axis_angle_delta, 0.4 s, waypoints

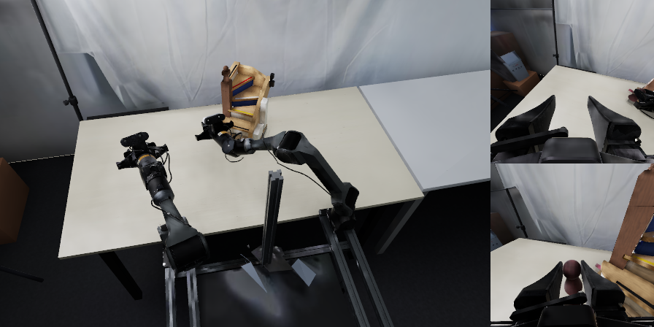R 464 132 153, 91 34 -23, 34 -94 -1, 30. L 248 376 285, 86 29 -43, 31 -95 -1, 53. Camera -560 166 1146, 62 -12 -78, -18 -98 0

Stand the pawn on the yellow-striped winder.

right position: 4.3 -13.2 6.4; rotation: -0.03 0.02 -1.00 17.2; gripper: 1.7
left position: 0.0 0.0 0.0; gripper: 5.4
